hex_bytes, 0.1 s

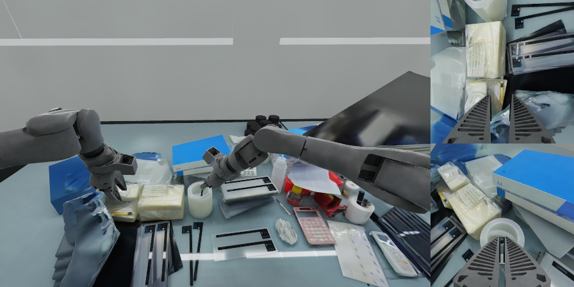R -54 538 560, -46 79 39, 65 0 76, 7. L -351 482 464, -8 96 26, 6 27 -96, 40. Base. Camera 699, 0 50 87, 100 0 0

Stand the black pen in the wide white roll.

7ED7FE81F800800800FFF800800800800800800AAC800800800
